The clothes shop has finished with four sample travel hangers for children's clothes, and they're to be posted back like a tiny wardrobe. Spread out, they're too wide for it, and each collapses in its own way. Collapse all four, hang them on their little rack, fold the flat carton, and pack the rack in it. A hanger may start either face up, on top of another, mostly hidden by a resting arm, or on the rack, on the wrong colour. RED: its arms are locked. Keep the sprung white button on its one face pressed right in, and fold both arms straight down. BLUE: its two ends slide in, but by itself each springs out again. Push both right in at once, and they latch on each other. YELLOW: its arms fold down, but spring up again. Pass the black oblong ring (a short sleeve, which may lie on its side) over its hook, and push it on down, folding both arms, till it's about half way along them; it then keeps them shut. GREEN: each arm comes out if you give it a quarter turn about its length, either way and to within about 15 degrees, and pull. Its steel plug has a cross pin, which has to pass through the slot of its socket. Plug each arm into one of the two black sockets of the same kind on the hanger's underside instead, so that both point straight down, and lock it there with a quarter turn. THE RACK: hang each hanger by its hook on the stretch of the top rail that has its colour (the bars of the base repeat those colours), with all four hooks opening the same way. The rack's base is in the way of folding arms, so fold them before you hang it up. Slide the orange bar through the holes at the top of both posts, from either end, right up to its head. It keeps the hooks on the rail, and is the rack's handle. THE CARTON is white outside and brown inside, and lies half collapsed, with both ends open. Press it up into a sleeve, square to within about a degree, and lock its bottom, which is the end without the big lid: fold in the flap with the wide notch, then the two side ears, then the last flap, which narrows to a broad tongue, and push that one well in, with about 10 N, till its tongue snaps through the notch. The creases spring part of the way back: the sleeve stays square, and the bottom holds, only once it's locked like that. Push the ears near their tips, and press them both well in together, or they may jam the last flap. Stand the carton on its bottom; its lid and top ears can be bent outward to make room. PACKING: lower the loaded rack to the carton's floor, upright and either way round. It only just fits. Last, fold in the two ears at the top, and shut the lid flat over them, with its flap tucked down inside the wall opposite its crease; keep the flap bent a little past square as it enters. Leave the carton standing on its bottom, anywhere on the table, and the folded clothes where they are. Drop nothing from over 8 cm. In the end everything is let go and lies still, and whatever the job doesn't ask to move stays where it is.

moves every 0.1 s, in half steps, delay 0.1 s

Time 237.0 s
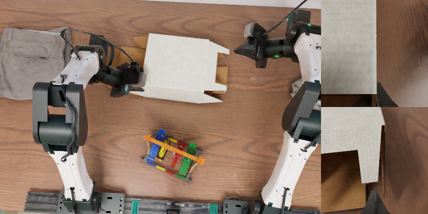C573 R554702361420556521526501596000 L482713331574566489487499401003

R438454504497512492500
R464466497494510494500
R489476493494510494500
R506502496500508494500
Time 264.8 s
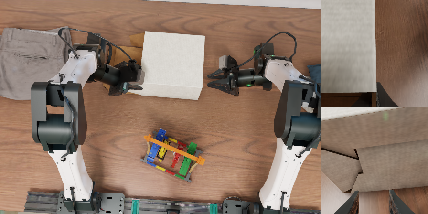C573 R537717341411544507514513598030 L480713332574567491490498401003

R597426539525494462500 L503500492
R568446533524494472500 L503500492
R542464525523496484500 L503500492
R519476517518496493500 L503500492
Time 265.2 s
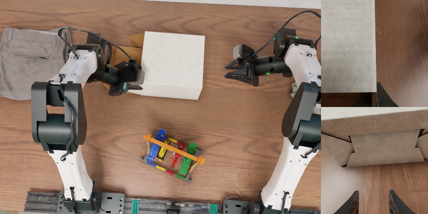C573 R549709345419558507514507599030 L480713332574567491490498401003

R511474513514498499500 L503500492
R509472513514498501500 L503500492
R507470514514498503500 L503500492
R507472514512500503500 L503500492
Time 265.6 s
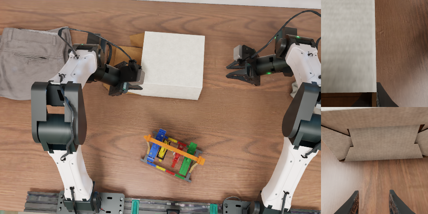C573 R550710345420560507512504599030 L480713332574567491490498401003

R505476510508500503500 L503500492
R500478506506500504500 L503500492
R498482504 L503500492
R498486502 L503500492
